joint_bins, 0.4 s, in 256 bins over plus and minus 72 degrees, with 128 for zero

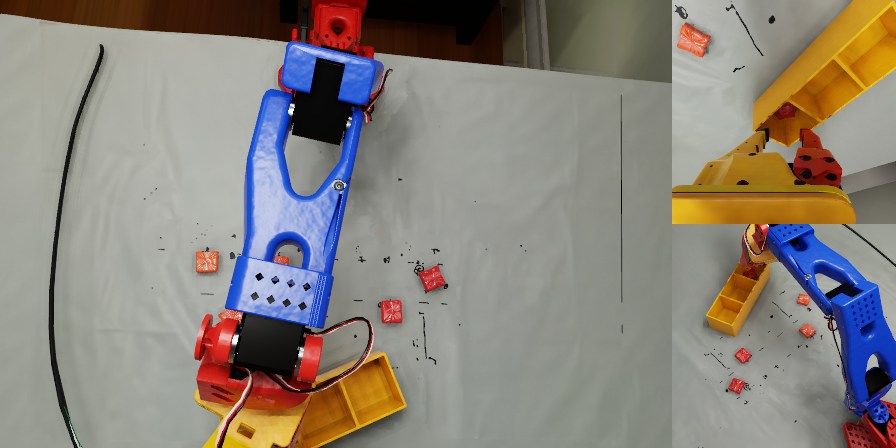R joints 9 33 -32 65 77, 311 -43 61, 39 -6 -92, 39 91 11, 27. Camera 240 -30 464, -23 9 -97, -4 99 10

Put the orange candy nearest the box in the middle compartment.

143 118 145 154 102 74
